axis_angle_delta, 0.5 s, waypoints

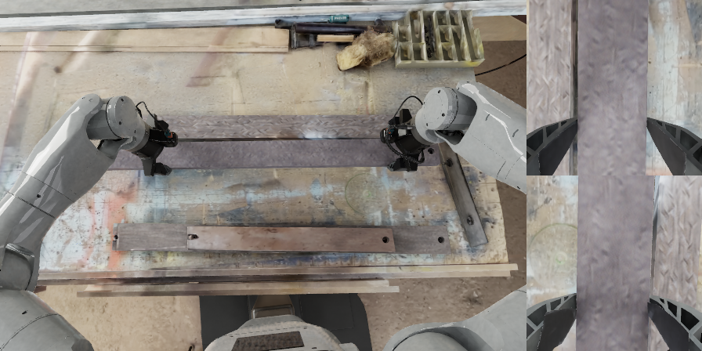R 405 -341 83, 1 17 -99, 100 -8 0, 70. L 450 230 83, 0 -18 -98, -100 7 -1, 70. Camera 169 -16 911, 24 1 -97, -9 -100 -3

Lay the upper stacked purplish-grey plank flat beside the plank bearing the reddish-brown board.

right position: -7.9 -1.1 -3.4; rotation: 0.33 -0.08 -0.94 0.7; gripper: 5.0
left position: -7.1 -1.1 -3.5; rotation: 0.18 0.03 -0.98 1.0; gripper: 5.0
